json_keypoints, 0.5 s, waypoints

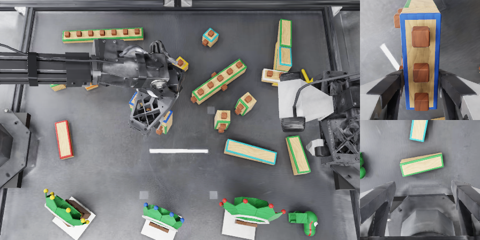R 0 -243 224, -1 11 -99, 100 -2 -1, 56. L 69 49 117, -1 6 -100, 87 -48 -4, 31. Camera -156 -1 806, 29 0 -96, 0 -100 0
{"right": {"points": [1.3, -255.9, 343.7, -38.0, -242.3, 224.8, 38.4, -244.2, 223.9]}, "left": {"points": [70.6, 41.8, 236.4, 91.5, 36.2, 115.6, 46.7, 61.0, 117.6]}}

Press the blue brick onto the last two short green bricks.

{"right": {"points": [1.3, -255.9, 343.8, -38.2, -242.1, 225.0, 38.5, -244.1, 224.0]}, "left": {"points": [25.8, -0.2, 213.5, 36.1, 7.8, 93.8, 16.1, 9.4, 93.8]}}
